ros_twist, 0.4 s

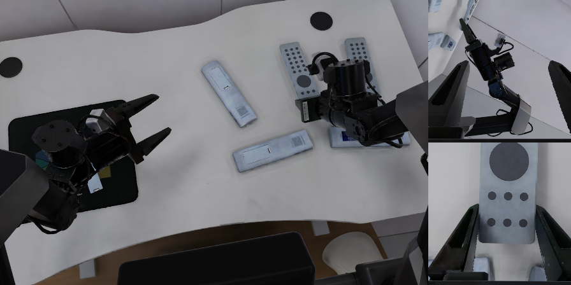R 415 -270 45, 59 9 -80, 10 -99 -4, 49. L 377 63 161, 48 -87 -15, 49 12 86, 75. Camera 102 -1 778, 32 -5 -95, -15 -99 0

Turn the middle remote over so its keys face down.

right_twist: {linear: {x: -0.018, y: 0.081, z: 0.093}, angular: {x: 0.59, y: 0.35, z: -0.07}}
right_gripper: {position: 0.035}
left_twist: {linear: {x: 0.000, y: 0.000, z: 0.000}, angular: {x: 0.00, y: 0.00, z: 0.00}}
left_gripper: {position: 0.075}
